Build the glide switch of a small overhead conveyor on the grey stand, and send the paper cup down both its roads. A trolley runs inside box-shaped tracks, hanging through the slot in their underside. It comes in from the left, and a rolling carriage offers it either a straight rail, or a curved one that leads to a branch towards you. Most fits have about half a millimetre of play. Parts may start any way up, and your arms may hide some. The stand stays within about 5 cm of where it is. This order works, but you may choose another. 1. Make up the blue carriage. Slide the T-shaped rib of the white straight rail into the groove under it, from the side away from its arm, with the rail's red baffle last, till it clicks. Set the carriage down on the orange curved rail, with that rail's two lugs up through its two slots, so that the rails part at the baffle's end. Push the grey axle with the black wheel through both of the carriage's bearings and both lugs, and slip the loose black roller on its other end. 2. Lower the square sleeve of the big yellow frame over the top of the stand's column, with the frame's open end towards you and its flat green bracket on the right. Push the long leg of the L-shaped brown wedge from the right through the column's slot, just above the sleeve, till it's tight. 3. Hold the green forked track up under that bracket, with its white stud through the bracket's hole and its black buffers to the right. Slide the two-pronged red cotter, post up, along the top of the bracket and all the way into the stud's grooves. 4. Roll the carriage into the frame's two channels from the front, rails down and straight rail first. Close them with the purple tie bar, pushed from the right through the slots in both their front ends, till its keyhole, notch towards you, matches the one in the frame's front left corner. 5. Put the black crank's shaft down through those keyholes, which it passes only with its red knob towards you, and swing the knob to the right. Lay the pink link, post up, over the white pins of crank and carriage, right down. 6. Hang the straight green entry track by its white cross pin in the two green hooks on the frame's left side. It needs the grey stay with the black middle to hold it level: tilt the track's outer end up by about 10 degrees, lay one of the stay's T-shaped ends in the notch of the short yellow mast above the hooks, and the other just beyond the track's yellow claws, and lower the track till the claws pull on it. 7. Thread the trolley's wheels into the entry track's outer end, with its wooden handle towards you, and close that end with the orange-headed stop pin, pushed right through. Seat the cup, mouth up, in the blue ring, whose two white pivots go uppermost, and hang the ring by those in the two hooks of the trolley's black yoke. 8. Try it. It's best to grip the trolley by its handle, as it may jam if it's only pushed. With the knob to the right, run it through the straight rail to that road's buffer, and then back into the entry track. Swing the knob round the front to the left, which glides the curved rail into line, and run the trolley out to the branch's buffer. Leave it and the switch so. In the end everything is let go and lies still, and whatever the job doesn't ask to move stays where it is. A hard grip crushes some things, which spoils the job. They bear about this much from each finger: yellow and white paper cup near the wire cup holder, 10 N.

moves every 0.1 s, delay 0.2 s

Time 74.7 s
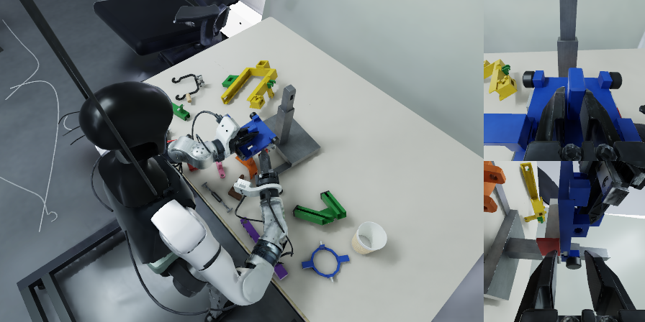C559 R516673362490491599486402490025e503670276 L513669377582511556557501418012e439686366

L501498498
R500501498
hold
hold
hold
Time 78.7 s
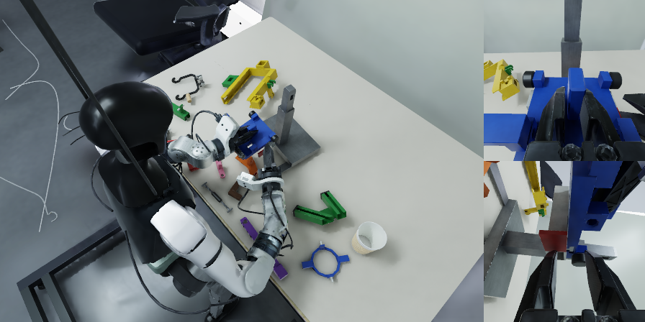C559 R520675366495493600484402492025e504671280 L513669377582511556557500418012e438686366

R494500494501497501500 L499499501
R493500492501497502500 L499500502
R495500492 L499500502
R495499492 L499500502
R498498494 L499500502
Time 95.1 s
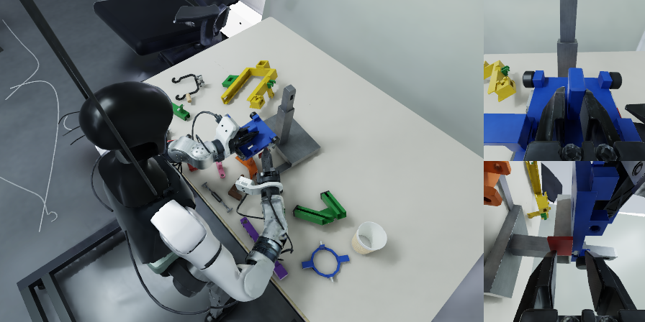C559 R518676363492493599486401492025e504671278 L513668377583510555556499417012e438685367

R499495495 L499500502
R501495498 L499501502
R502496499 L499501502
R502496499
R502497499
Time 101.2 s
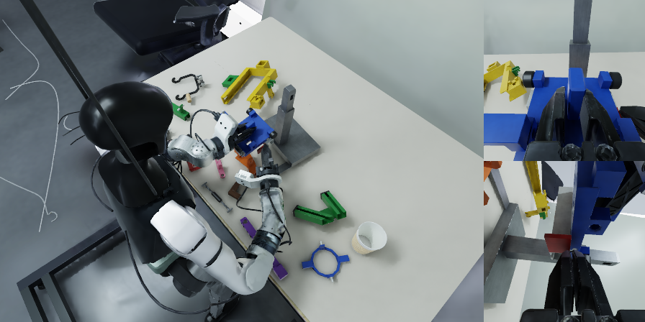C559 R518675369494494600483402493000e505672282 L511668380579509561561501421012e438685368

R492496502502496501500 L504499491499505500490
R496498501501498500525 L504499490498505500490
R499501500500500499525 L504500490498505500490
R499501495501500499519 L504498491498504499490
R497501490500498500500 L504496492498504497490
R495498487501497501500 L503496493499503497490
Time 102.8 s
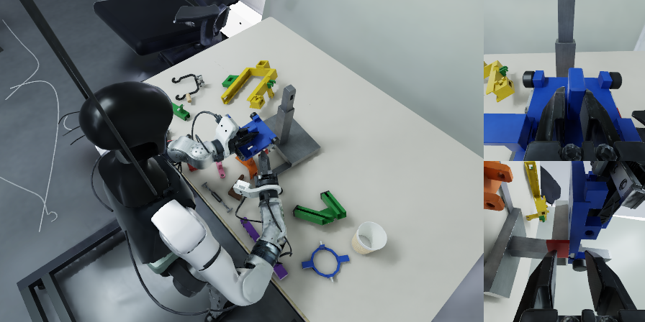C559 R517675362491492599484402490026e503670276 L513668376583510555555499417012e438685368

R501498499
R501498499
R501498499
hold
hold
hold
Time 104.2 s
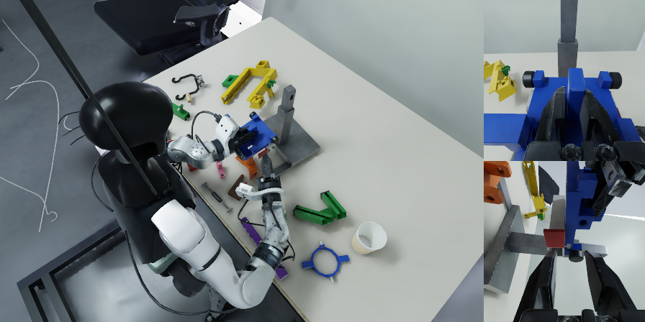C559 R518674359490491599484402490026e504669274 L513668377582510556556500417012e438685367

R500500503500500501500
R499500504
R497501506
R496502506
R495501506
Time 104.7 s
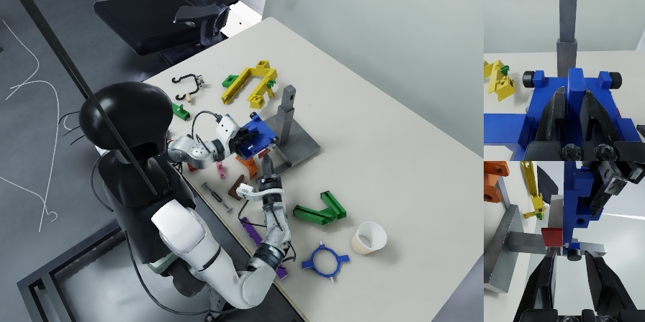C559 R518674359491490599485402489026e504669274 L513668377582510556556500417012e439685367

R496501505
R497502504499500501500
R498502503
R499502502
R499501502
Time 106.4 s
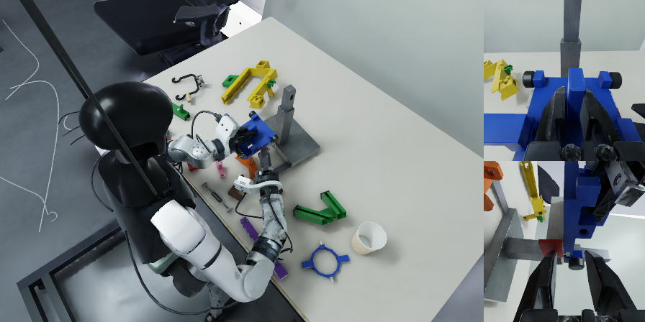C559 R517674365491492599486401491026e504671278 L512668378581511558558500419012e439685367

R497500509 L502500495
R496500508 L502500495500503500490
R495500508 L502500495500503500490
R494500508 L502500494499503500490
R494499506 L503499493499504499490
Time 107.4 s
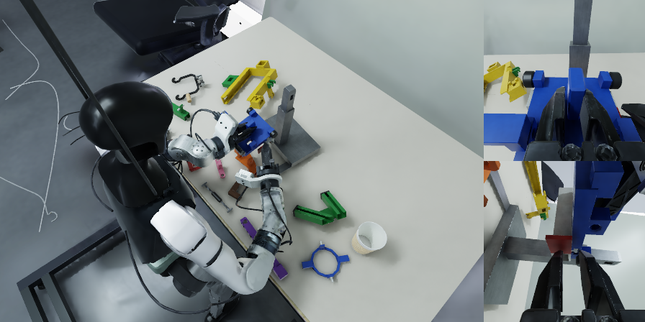C559 R519675369494494600486401493000e505672282 L512668380579509561561502421012e438685368

R492496502502496500500 L503501491498505500490
R492496502502496500500 L503501491498504500490
R492496502502496500500 L503501491499505500490
R492496502502497499500 L503501491499504500490
R492496502502497499500 L503501491499504500490
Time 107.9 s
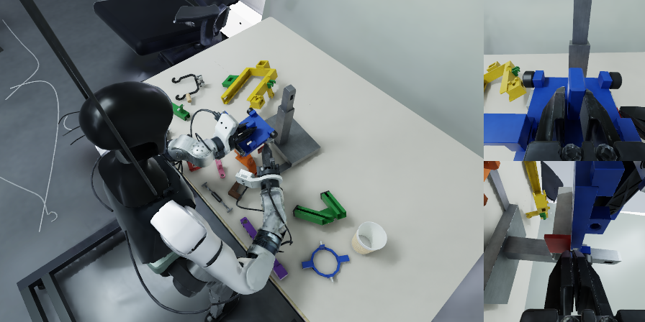C559 R519675369494494600486401493000e505672282 L512668380579509561561501421012e438685368

R492496502502497499500 L503500491498504500490
R492496502502497500500 L503500491498504500490
R492496502502497500500 L503501491499504500490
R492496502502497500500 L503500491499505500490
R492496502502497500500 L503500491499505499490
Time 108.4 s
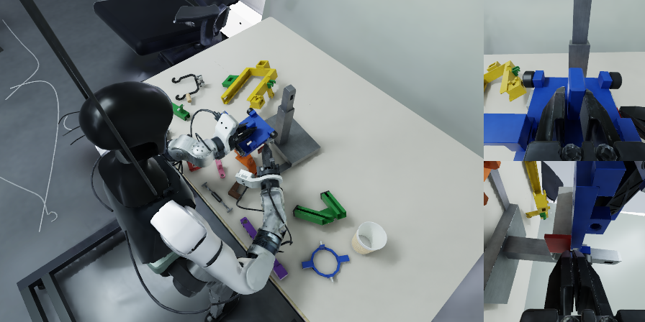C559 R519675369494494600486401493000e505672282 L512668380579510561561502421012e438685368

R496498501501498500525 L503500491499505499490
R500501500500500500525 L503500491498504499490
R499501495499499500519 L503500491498504499490
R496501490 L503499492498503499490
R494500488500497500500 L502499494499503499490
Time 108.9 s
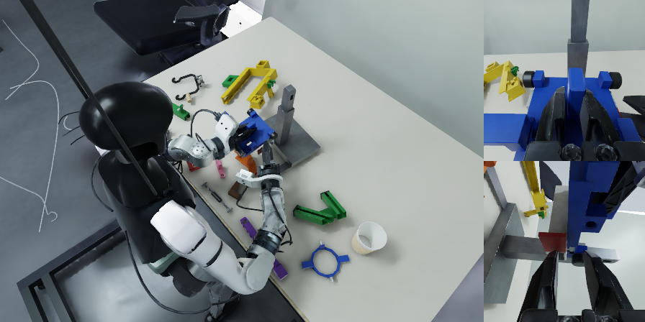C559 R519675368495493600485401492025e505672281 L512668380580510560560502420012e438685368

R493497492502497500500 L501499496
R493497494502496500500 L500498499
R494496493502497500500
R494497492501497500500
R495496492502497500500
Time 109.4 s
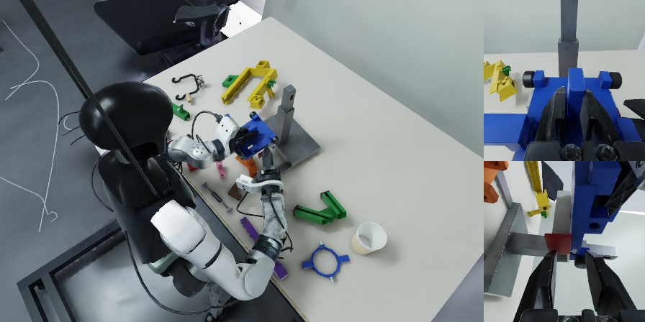C559 R519675364493494600486401493026e504671278 L513668377582510556556501417012e438685367

R497496491 L499499501
R499497494 L499499501
R500498496 L499499501
R500498499 L499499502
R501498499
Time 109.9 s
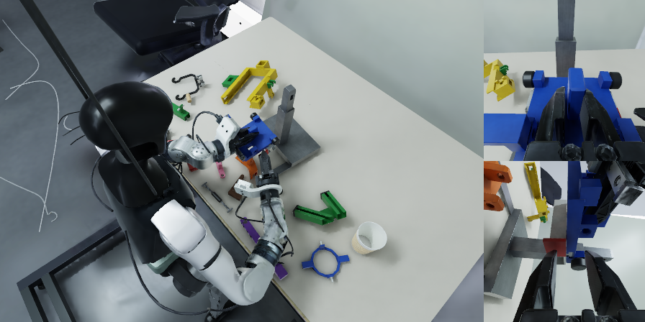C559 R517675362490493599486401491026e504670276 L513669376583511555556500417012e438685367

R501498499
R501498499
R501498499
hold
hold
hold
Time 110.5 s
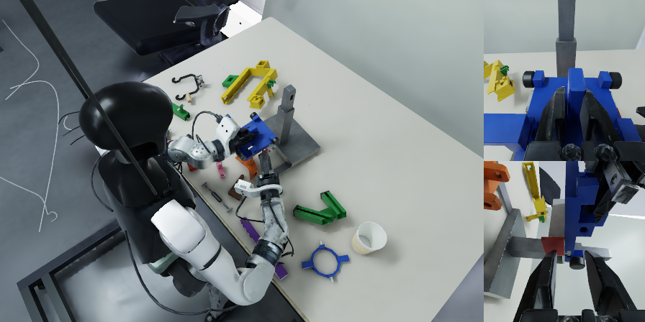C559 R517674362490492599486401491026e504670276 L513668377583510555556501417012e438685367

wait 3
L498501498
L497502497
L496505497499499501490
L496508496
L497509498498498502490
L499509499498497502490
L501509501497496502490
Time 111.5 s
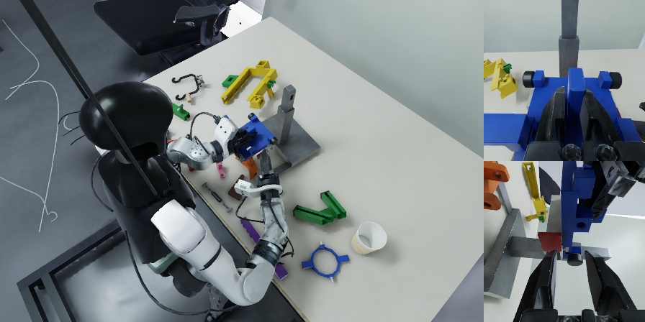C559 R517674362490492599486401491026e504669276 L512670376581511557557501418012e438686367

L502512502497496503490
L502516504497496505490
L502515505497496505490
L502515505497496504490
L501516504497495504490
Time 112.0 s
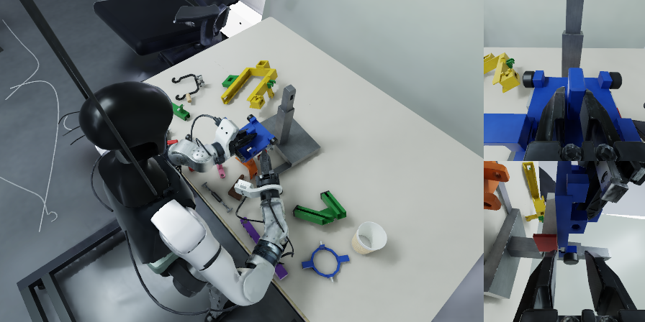C559 R517674362490492599486401491026e504669276 L512671377578514561562498421012e438686365

L501516504498495504490
L501516503498496505490
L501516502498496505490
L500516501497496505490
L500516502497496504490
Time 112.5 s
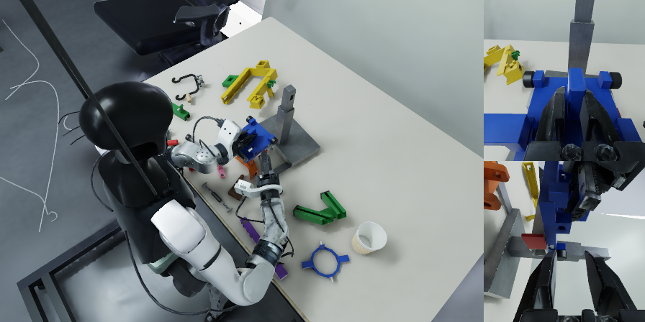C559 R517674362490492599486401491026e504669276 L512675379574518565566498425012e439687363

L500516502497496504490
L500515502498496504490
L500513501498496505490
L500514502498496505490
L500514501498496505490
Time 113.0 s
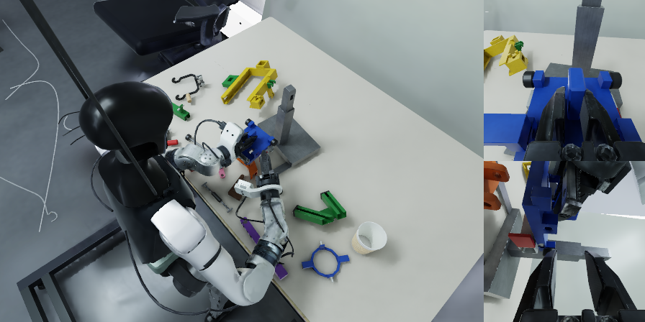C559 R517674362490492599486401491026e504669276 L512678380569522569571498429012e440687361

L500515501498497504490
L500515500499498503490
L500514499499499503490
L501513498
L501510497
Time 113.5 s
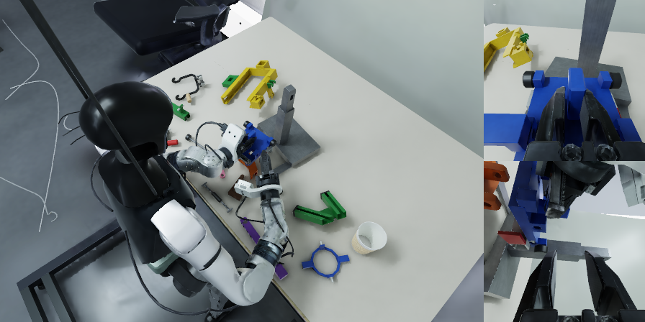C559 R517674362490492599486401491026e504669276 L512682382565525572575498433012e440687360

L501509497
L501507497
L501507497
L500507497
L500507497
L501505497
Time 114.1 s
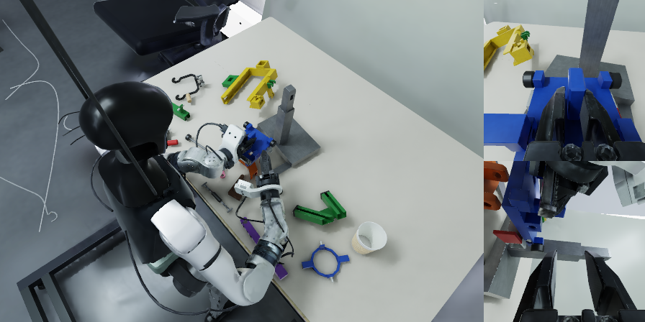C559 R517674362490492599486401491026e504669276 L512683382565525572575499433012e440687360

L501503498
L500502499
hold
hold
hold
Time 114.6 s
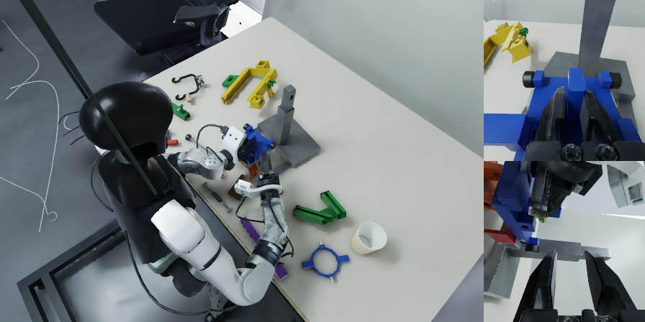C559 R517674362490492599486401491026e504669276 L512685381565527571574500433012e439688360

hold
L500503500
L500506500
L500508501501501500490
L500506501
L500503501
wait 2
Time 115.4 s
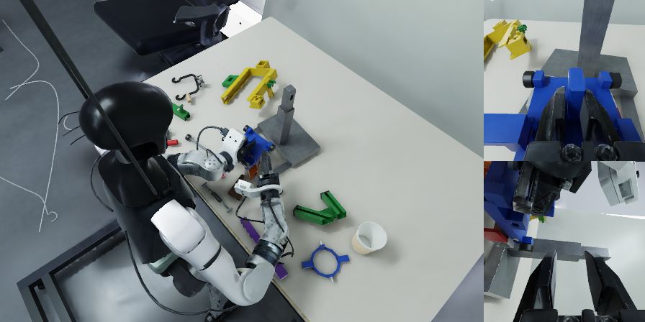C559 R517674362490492599486401491026e504669276 L512687381565526571573500432012e438688360

hold
hold
L500501502
hold
hold
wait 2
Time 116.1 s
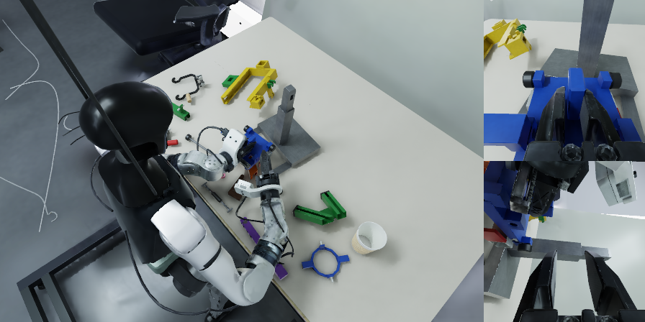C559 R517674362490492599486401491026e504669276 L512687381566526571573500432012e438688360

L500501501499500501490
L500502500
L500503500
L500503499
L500504499
L500505499
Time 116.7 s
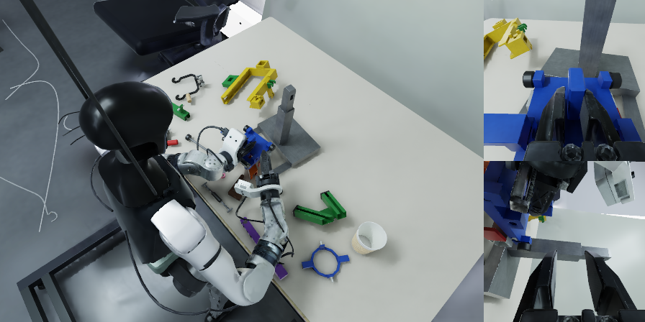C559 R517674362490492599486401491026e504669276 L512688382565527571573501432012e438688360

L500505499
L500505499
L500506499
L500506499
L500507499
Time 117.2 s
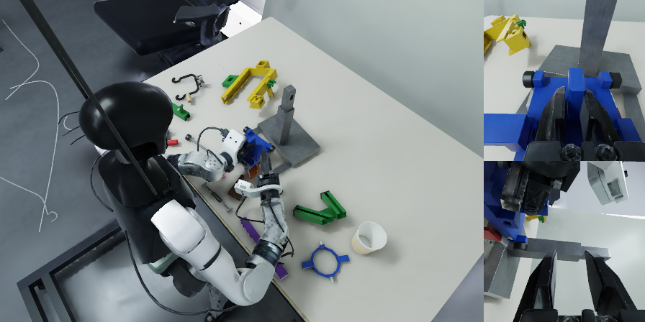C559 R517674362490492599486401491026e504669276 L512689382565528571574500432012e437688360

L501508498
L501507498
L501507498
L500507498
L500507499
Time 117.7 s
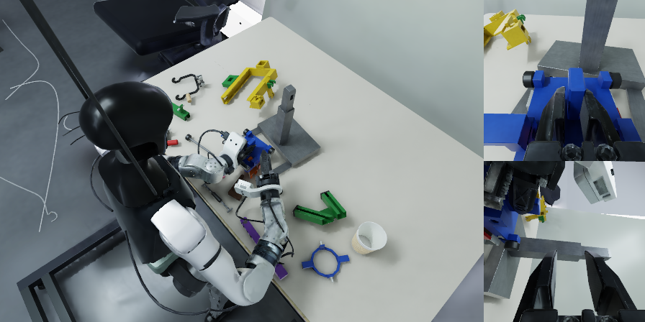C559 R517674362490492599486401491026e504669276 L512693382565528571574500432012e437688359

L500504499
L501501498
L500501498
hold
hold
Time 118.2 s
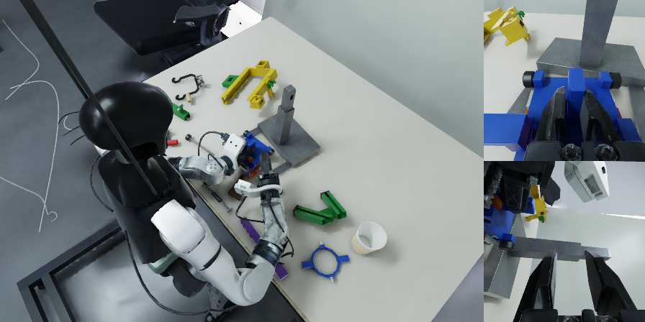C559 R517674362490492599486401491026e504669276 L512694382565528571574500432012e436688359

hold
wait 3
L500499500500501500514
L500498500500501500508
L500498500500500500505
hold
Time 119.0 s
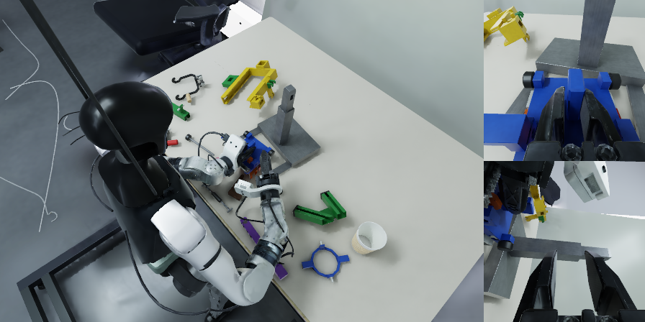C559 R517674362490492599486401491026e504669276 L512694381566527570573500431020e436688359

hold
hold
hold
R508497493500505506500 L500496500501500499500
R515494485499510512500 L500493500503500498500
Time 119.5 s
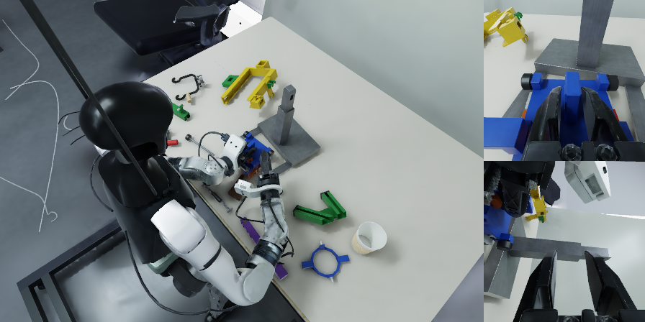C559 R517674362490492599486401491026e503669274 L512694381566527570573500431020e436688359

R525490475499517522500 L500488500505499497500
R529487470498521527500 L499483501507498497500
R532486467498522531500 L501481500507498496500
R532486466498522532500 L502482499506498497500
R532487465498522532500 L503483499506498497500
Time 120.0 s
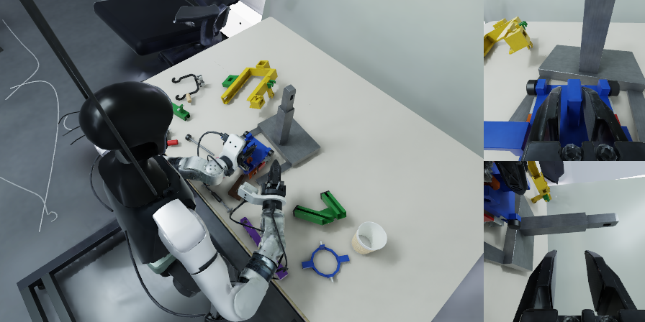C559 R527673350517498599516401496026e498666266 L512690382565521573574504433020e437688359

R531489465497522532500 L503483499506498497500
R530491464496521532500 L502484500506500497500
R529492463496521532500 L502485500506501498500
R527496462495521532500 L501487503504506500500
R527497462495521532500 L501489504503510502500
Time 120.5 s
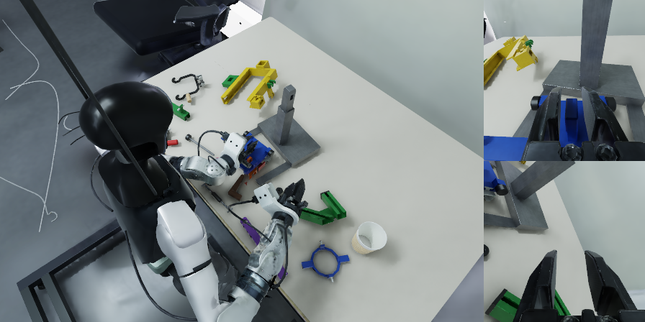C559 R540670334544521587559420489026e494657258 L512684382564513576576507435020e438687361

R524499461494520533500 L500491504501513504500
R523500460494521534500 L500490502501514504500
R521501459494521535500 L499489500501515504500
R520500460495521535500 L497489499501515505500
R518495461497522534500 L496490497501515505500
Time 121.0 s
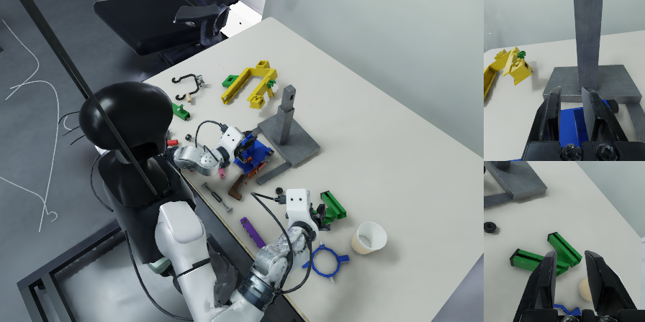C559 R549670319549553570585455474026e495648256 L512681383575515564562515423020e435686368

R517492461498523534500 L495490496501515505500
R514488469500520528500 L494495513496510505500
R511486476502517521500 L494499531491506506500
R507491485502511512500 L492495548485502503500
R504496491501506505500 L490490556481501500500
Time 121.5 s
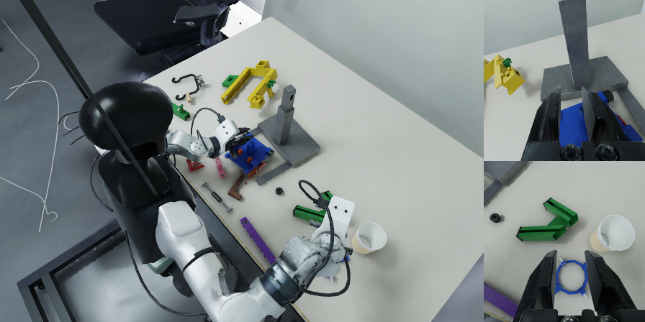C559 R555667306537575555587492452026e501637260 L509680386584524549545519413020e429682376

R503499495 L485502546488508503500
R503499496 L481511533496516506500
R503499496 L474517518502523510500
R503499496 L470516513505525512500
R503499497 L464515506505528515500
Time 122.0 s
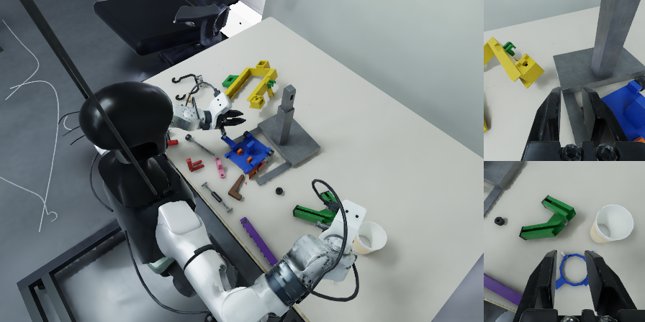C559 R555666304535576554586497448026e502635261 L502684399588539527525510404020e418672384

R502499498 L460513504506528516500
L454511502504528519500
L452508500504527520500
L449506499502526522500
L446505499501525524500
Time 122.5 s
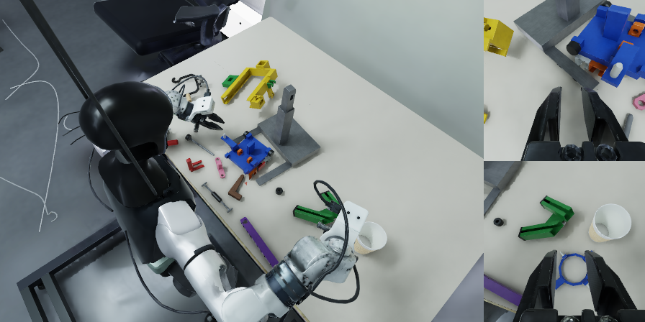C559 R555666303536576554585497447026e502635261 L482693397577564490475515404020e406657387

L444501500500523525500
L443500500500522526500
L467507499500513517500
L492513500501505507500
L504510503
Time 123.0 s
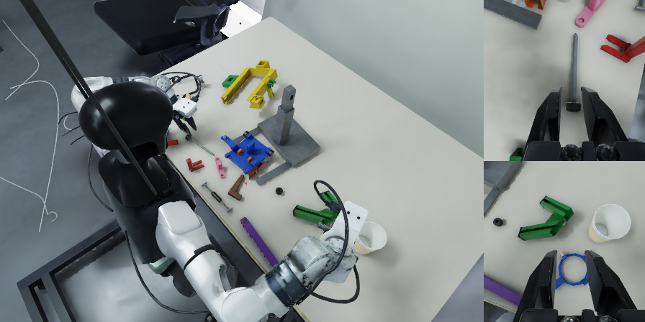C559 R555666303536576554585497447026e502635261 L459696392540585466439498421020e402645388

L501503507502498501500
L499498509502497500500
L501496508502497499500
L501495508502498499500
L501495508
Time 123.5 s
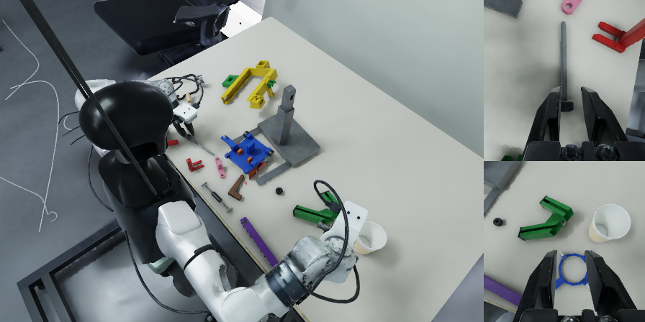C559 R555666303536576554585497447026e502635261 L460700391539586466439496421020e403647389

L501495507
L501497506
L500498505
L500499503
hold
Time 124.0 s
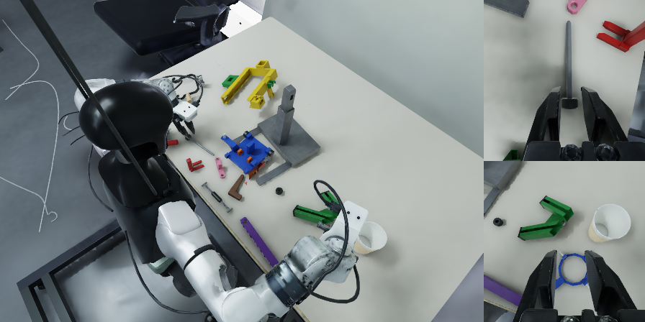C559 R555666303536576554585497447026e502635261 L460699393540586468439498420020e403647389

hold
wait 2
L504506498
L506510496
L505512495
L502512495
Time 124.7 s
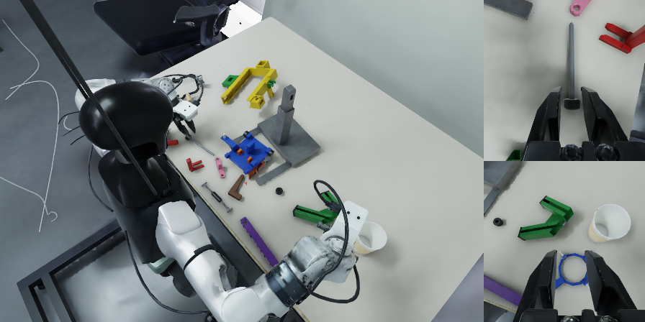C559 R555666303536576554585497447026e502635261 L462699393541585467439499421020e404648389

L502511495
L502510495
L502510495
L502509496
L502508495
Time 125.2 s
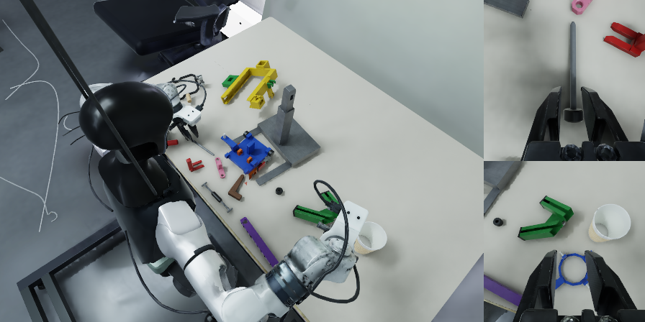C559 R555666303536576554585497447026e502635261 L463703392540586468440498420020e405651389

L502508496
L501506496
L500504497
L499502498500500501481
L499502498500500500481
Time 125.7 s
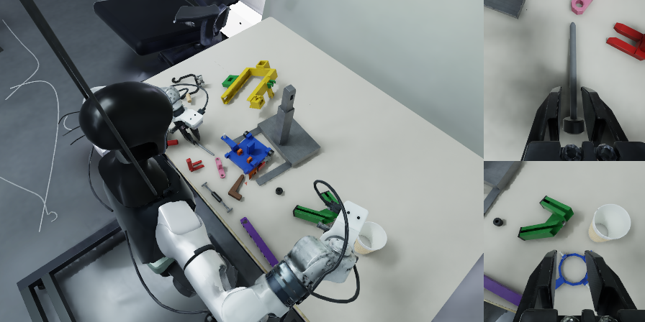C559 R555666303536576554585497447026e502635261 L464705391540586468440498420020e406653389

L500502498500500500493
L500502498500500500495
L499502498500500501495
L499502498499500501495
L499502498
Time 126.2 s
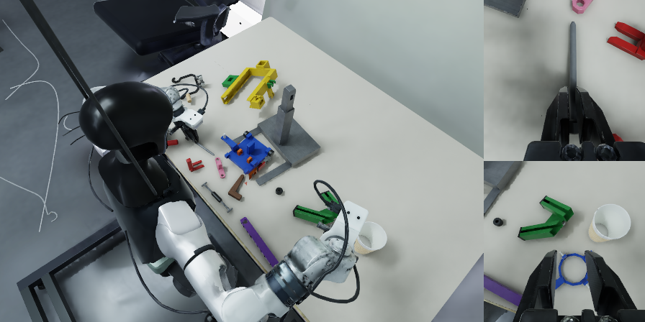C559 R555666303536576554585497447026e502635261 L464706391541586468440499420006e406653389

L500501498
L500501498
L499501498
L499502498
L500501498
L500501498
